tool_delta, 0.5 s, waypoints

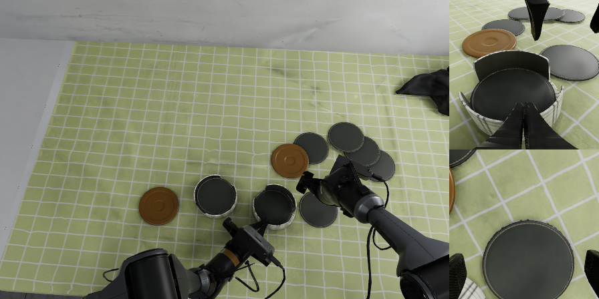R 268 878 282, 13 97 20, 87 -2 -49, 99. L 108 886 212, 65 34 68, 72 -1 -69, 0. Camera 931, 1 90 43, 100 -1 0

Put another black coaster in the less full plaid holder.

R505515520499490506494 L470500500500489502500
